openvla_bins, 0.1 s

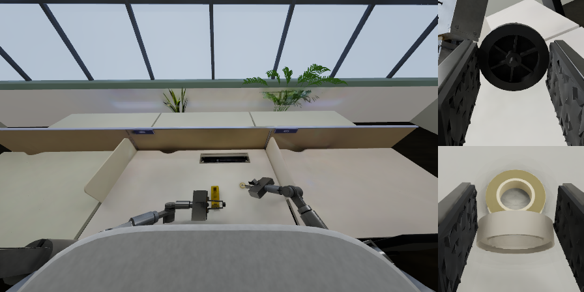R 223 295 931, -46 16 88, 77 -43 48, 35. L 12 362 756, 100 -1 1, 1 91 -41, 30. Base. Camera 928, 0 -74 -68

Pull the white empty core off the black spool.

129 130 132 128 129 129 0 128 128 128 128 128 128 67 128 128 128
